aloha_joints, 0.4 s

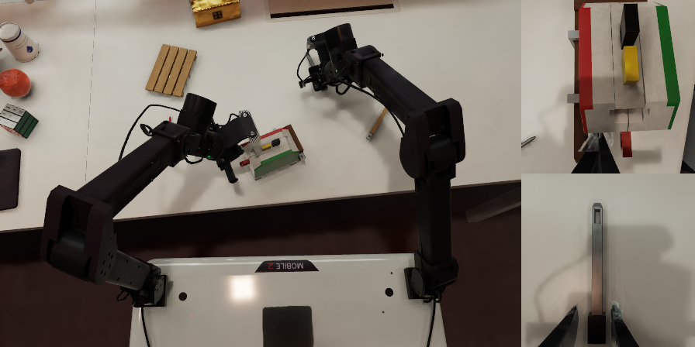R joints 19 132 106 -33 0 0, 534 -121 30, 45 15 -88, 32 -95 0, 25. L joints -23 90 56 -29 24 43, 304 99 77, 19 -54 -82, -94 -33 0, 1. Camera -36 55 902, 33 0 -95, -3 -100 -1
[-0.401, 1.567, 0.974, -0.501, 0.413, 0.747, 0.01, 0.334, 2.310, 1.847, -0.582, 0.004, 0.001, 0.28]

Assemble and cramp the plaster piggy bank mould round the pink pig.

[-0.401, 1.567, 0.974, -0.501, 0.413, 0.747, 0.02, 0.334, 2.349, 1.871, -0.560, 0.005, 0.001, 0.29]
